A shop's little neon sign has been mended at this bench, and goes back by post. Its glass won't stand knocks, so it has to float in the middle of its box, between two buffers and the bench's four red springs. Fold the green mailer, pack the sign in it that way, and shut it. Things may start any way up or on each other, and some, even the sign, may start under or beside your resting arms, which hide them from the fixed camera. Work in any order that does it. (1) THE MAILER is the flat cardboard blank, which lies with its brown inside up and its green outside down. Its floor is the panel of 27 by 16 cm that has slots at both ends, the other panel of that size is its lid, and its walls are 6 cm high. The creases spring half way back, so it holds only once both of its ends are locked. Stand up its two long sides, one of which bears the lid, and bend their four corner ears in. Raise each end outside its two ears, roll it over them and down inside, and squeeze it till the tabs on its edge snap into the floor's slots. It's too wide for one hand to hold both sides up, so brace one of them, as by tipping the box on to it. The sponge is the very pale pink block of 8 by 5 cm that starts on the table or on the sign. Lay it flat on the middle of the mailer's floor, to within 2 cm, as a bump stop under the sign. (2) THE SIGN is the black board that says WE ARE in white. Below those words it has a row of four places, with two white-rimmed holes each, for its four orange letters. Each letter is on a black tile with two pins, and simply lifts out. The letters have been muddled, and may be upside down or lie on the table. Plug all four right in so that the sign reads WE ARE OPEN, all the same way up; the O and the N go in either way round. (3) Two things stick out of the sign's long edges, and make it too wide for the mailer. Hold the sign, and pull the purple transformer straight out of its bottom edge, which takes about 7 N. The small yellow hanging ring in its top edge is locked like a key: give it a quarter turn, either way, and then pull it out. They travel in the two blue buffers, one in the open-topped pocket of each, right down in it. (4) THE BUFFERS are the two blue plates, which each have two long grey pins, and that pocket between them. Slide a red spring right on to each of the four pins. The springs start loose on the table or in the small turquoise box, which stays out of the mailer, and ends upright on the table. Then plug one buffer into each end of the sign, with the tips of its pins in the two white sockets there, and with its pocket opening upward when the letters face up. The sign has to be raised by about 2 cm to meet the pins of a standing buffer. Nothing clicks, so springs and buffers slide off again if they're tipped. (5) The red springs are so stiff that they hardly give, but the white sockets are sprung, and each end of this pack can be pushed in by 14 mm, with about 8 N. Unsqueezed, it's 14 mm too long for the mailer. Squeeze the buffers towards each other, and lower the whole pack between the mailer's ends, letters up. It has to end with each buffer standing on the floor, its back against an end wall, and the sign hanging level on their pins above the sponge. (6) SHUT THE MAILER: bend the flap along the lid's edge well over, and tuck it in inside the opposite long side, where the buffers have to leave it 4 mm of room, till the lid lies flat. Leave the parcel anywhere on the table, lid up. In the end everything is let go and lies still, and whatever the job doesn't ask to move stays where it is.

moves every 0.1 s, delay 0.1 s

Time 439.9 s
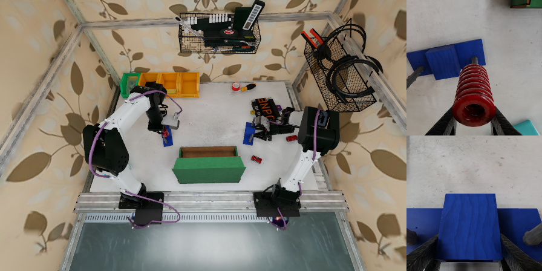C561 R563705370420556521526500597049 L446677357497600499500499400029

R504469503501500505500 L499516501500505499490
R508457502501500505500 L500515503501504499490
R507443505503500505500 L500522503501503499490
R505433508505500504500 L500529503
R500432506505500504500 L500536504
